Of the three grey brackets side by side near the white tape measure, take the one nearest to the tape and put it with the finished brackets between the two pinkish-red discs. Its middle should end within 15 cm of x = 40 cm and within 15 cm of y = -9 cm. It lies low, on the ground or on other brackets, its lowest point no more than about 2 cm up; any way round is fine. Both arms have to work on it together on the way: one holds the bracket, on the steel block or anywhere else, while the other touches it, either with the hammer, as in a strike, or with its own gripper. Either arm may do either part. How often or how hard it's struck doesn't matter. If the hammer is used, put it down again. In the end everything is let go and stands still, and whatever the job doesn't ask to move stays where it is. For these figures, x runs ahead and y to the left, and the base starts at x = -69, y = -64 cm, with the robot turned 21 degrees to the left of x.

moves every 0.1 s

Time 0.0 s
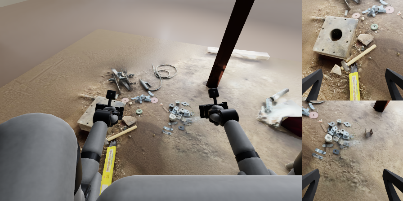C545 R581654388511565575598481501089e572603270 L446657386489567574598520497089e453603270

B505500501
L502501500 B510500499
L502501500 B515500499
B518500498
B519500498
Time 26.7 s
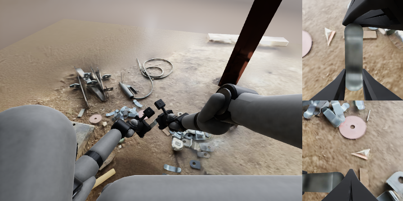C545 R510671381457571556580500560000e547564310 L498674368552575541562500421023e447598273

R495500496
R494500495
R492501495 L501498501
R500500500 L501497501
R500500500500500500500 L502498501
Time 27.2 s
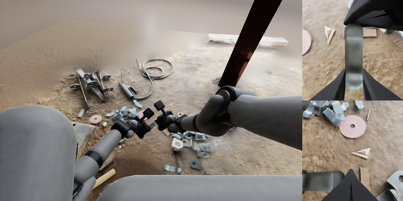C545 R509672381458571557580500559000e547565310 L497675368552575540562500421023e447598273

L501499501
R499501498
R498500498
R498500498
R504498503 L493499504499495501490
R510496508500502500500 L486500507498491501490
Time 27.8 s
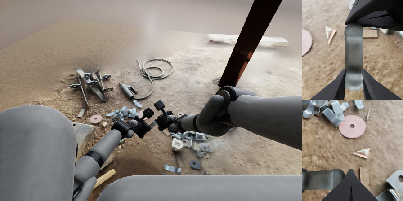C545 R509672381458571557580500560000e547565310 L497675369551575542564500423023e448598274

R518495513499503500500 L476502512496485502490
R524492521500504500500 L470506512495481502490
R530492523500505500500 L469509511495480502490
R530493522500505501500 L469512509494480503490
R528493521500505501500 L471515507493480503490
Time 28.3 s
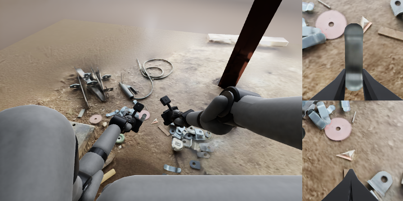C545 R519670389460571559582499557000e550566310 L482677377533580551585499447023e453599277

R529493522500506500500 L473515508493480502490
R528496518499506501500 L473515510494481502490
R528497518499505501500 L474515511495481502490
R529497518499505501500 L478519510495481502490
R526497517499505501500 L483520508495483502490
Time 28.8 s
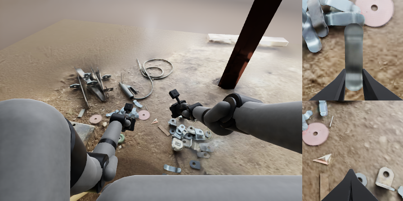C545 R531668399465571561586499551000e552569308 L469686382512585551598498480023e463596286

R518498510499504501500 L493512506497489502490
R514499508499503501500 L499507506498491501490
R514499508499503501500 L498509505498491501490
R516498511500503501500 L494516501497492502490
R514497512 L494521495496493502490
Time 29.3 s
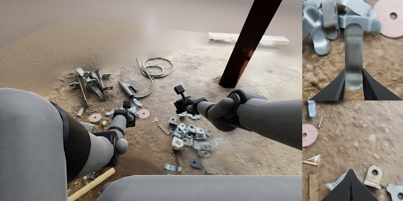C545 R537663402467571562588499548000e554566309 L467685386503586551600499495023e470588296

R511499509 L495521493496494501490
R507500505 L496514495497496501490
R504499504 L496510497
R502498503 L497509497
R502497503 L500509497
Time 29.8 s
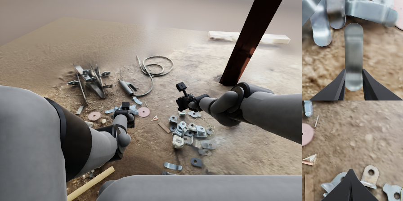C545 R539660403467572561588499548000e555562311 L466686385499587548600501501023e472586298

R503497503 L502511497
R503497503 L500510495
R503498503 L499509495
L497507494
L498506495
